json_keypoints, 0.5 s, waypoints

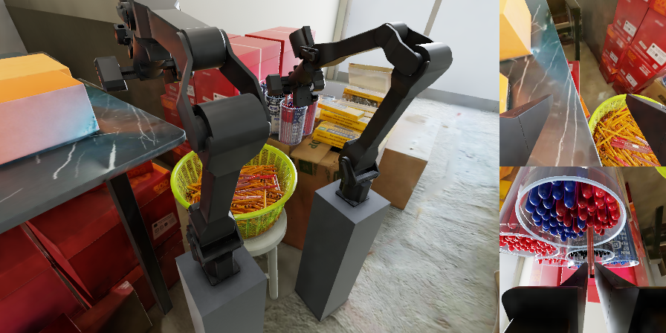R 374 -260 183, 73 -22 -65, 29 96 0, 5. L 350 195 294, 76 0 -65, -1 -100 -2, 86. Camera -289 312 499, 68 -43 -59, -53 -85 0
{"right": {"points": [286.0, -233.9, 260.5, 369.9, -272.6, 182.9, 377.2, -248.2, 182.9]}, "left": {"points": [258.1, 195.0, 371.2, 349.1, 142.4, 292.8, 350.2, 248.2, 294.6]}}

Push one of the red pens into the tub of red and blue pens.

{"right": {"points": [286.5, -234.1, 250.1, 371.1, -270.1, 172.4, 376.9, -250.9, 172.3]}, "left": {"points": [258.1, 195.0, 371.2, 349.1, 142.3, 292.7, 350.3, 248.3, 294.6]}}
